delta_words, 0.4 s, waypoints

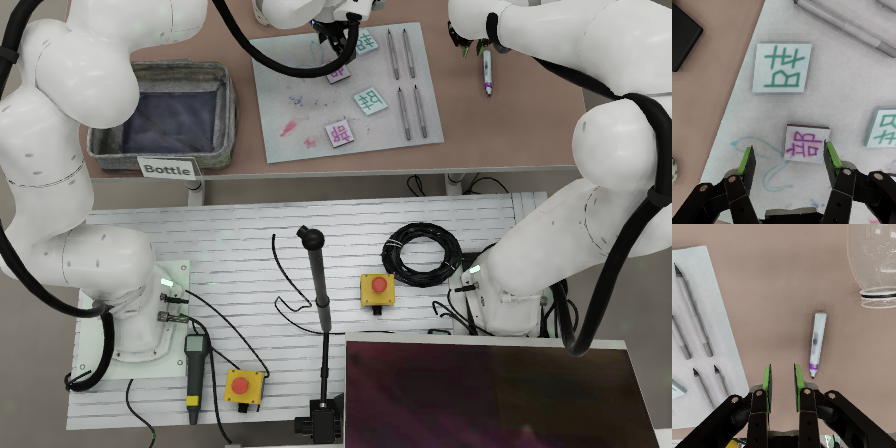R 293 1067 737, 1 100 0, 100 -1 4, 27. L -9 1106 761, 7 100 5, 60 0 -80, 72. Camera 1155, 0 95 30, 100 0 0

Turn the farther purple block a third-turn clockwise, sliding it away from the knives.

R away 1 ccw 1 L left 1 down 6 near 18 tipnear 2 cw 5 tipleft 3 close 1
